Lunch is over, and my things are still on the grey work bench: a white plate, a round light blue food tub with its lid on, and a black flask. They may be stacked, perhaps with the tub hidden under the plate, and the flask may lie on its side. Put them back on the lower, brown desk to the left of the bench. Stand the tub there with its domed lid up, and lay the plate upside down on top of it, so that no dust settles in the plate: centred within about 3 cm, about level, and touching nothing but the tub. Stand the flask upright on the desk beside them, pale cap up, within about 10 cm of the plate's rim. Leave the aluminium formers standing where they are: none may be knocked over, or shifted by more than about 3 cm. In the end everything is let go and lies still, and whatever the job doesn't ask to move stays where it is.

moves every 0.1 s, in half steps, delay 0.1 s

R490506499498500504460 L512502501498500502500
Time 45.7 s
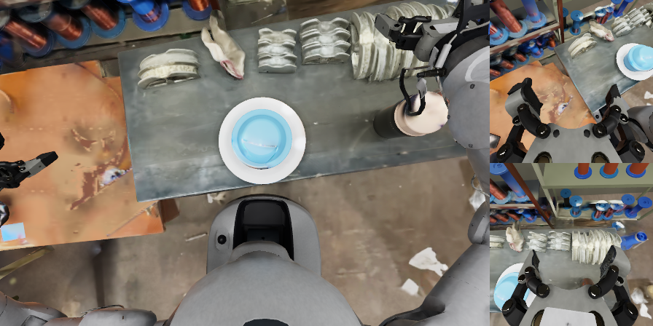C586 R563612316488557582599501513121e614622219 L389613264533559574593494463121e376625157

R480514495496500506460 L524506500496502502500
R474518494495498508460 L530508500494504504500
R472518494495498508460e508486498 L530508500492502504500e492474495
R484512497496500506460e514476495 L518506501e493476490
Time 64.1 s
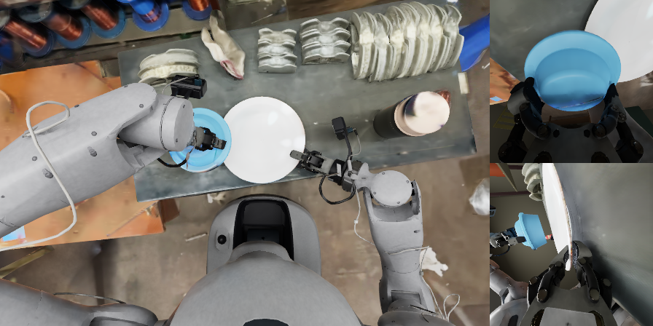C586 R518675258418544536541590483005e590667162 L460651264500600499598500482115e403558220

L474498500502490500490
R500498500 L474496498500492500490
R500496500 L472496500500492500490
L470498500500490500490
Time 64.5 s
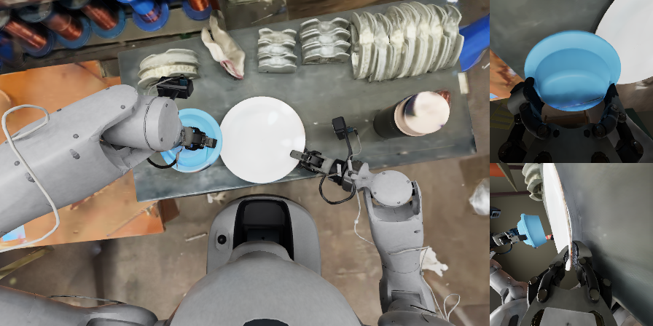C586 R518675258418544536541590483005e590667162 L454651264500600500599500489115e399558217

R500496500 L472498498500490500490e491490481
L472498498500490500490e493488478
R500496500 L470498500502492500490
R500496500 L470498498500492498490
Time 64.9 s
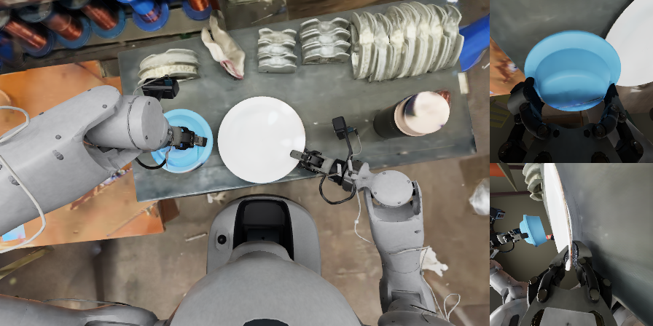C586 R518674258418544536541590483005e590667162 L447651264500600500600500496115e396557213

R500496500 L474498498500492500490
R502494500 L476498500500492500490
R502490500 L474498500500492500490
R500490500 L470498498502490500490e493490478
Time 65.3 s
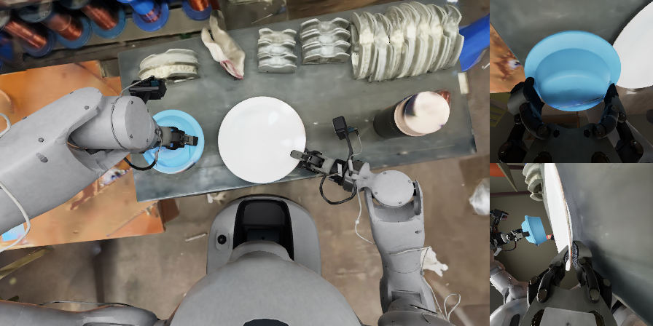C586 R518674258418545536541589483004e590667163 L442651263500600500600500502115e393557210

R498488500 L470496498502490500490e495488478
R498488500 L470496498500490500490
R498486500 L472498500500490498490
R498486500 L470498500500490500490
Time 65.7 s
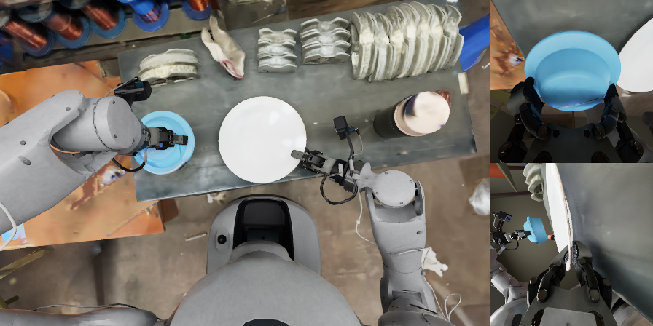C586 R518673258418545536541589482004e591667163 L436651263500600500600500509115e391557207

R498486500 L474496502500492500490
R498482500 L474496502502492500490
R496476500 L472498502502490500490e495492482
R496472502504500502497 L472498500500490498490e497490482
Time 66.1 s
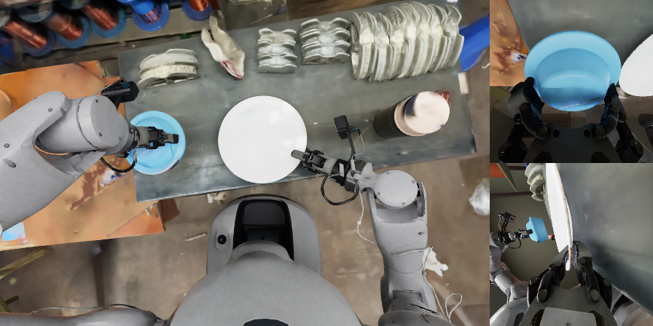C586 R518671258418545536541589482004e591667164 L431651263500600500599500515115e389557204

R498472502 L470496500500492500490
R498474500 L470496500502490500490
R496474500504498500497 L470498500502490500490
R496474500 L472498500500490500490
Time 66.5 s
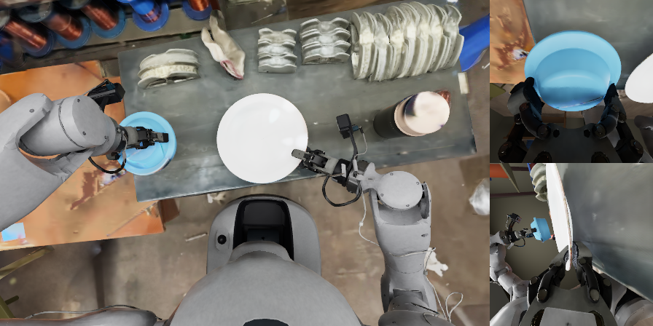C586 R518666258418544537541590483004e591667165 L424651262500600500597500522115e388557201

R496476500 L476498500500492500490e499492488
R496476502504498500497 L474496502500492498490e499492486
R494478504508496499497 L470496502500492500490
R492478504508496499497 L470496502502490500490
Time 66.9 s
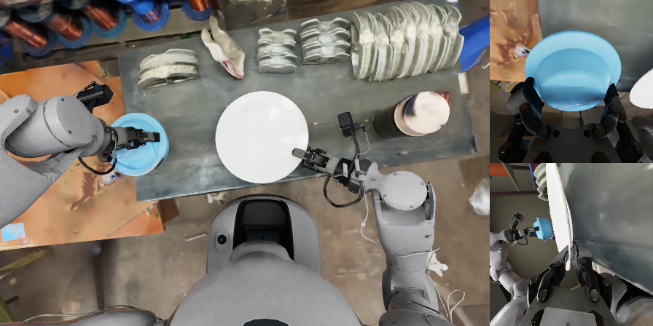C586 R518663259418544537542590485004e592667167 L419651262500600500596500527115e387556198

R492480502506498500497 L470498500502490500490
R494480502508498499497 L470498500500490500490
R494480504508496499497 L470498500500490500490e499494488
R494480504508496499497 L470496502502490500490e501492488
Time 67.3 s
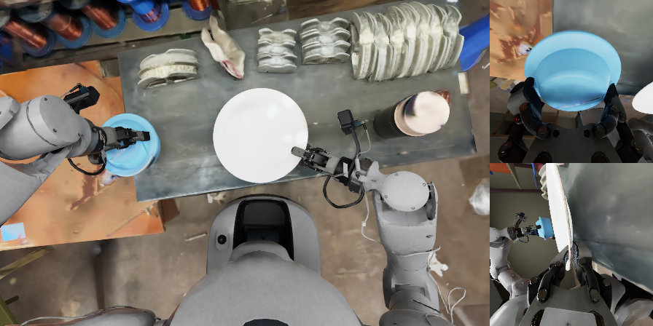C586 R517660259418543538543590490004e592667169 L413652261500600500594500534115e385557196

R494480504506498500497 L474496502502492500490
R492482504508498499497 L474496502502492500490
R490484505510496499497 L472498502500490498490
R490484507512496497497 L470498502500490498490
